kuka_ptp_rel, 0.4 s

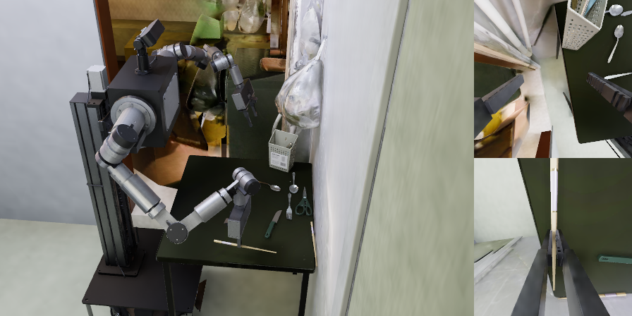R joints 142 -69 -128 -84 45 115 -135, 371 -284 62, 0 -3 -100, 16 99 -3, 5. L joints -111 -28 137 -144 -38 88 -57, 367 409 194, 35 -5 -94, -17 -98 -1, 91. Camera 491 -1562 1322, -8 82 -56, 99 10 0

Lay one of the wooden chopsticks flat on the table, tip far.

R: PTP_REL {A1 -2.61, A2 1.57, A3 -3.87, A4 1.58, A5 0.10, A6 -7.04, A7 -7.87}
R: GRIP(0.0)
L: GRIP(92.0)
